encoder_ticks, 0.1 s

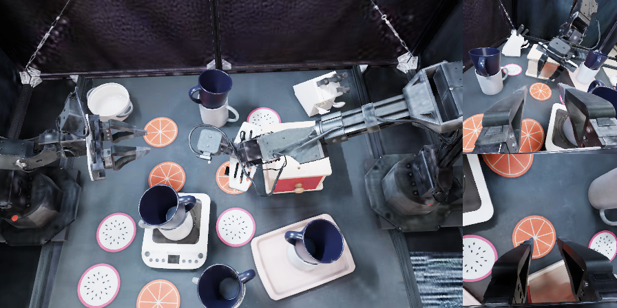R joints -2 10 21 -27 40 30, 71 -25 86, 30 35 -89, 94 -26 21, 33. L joints 8 -42 72 -16 -20 3, 64 157 221, 22 -95 -20, -95 -26 20, 44. Camera -285 -27 839, 45 0 -89, -3 -100 -2
2029,2157,2289,1738,2498,2391,33,2141,1573,2865,1864,1824,2082,44

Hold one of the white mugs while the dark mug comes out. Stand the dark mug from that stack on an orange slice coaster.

2067,2068,2356,1701,2511,2469,31,2108,1627,2811,1870,1840,2086,43
